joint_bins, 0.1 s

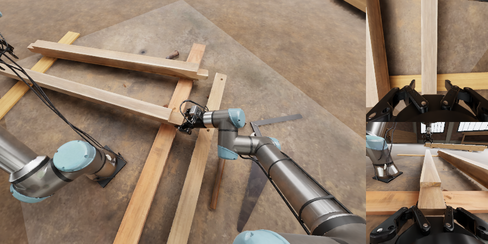R joints 124 -49 93 -152 -41 112, 398 249 85, -26 74 -62, 94 34 2, 63. L joints 166 -51 60 -99 -90 -34, 63 1189 166, 0 -1 -100, -94 -33 0, 88. Camera 153 30 761, 34 27 -90, 62 -79 0

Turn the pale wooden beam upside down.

127 129 130 117 131 126 66 128 128 128 128 128 128 255
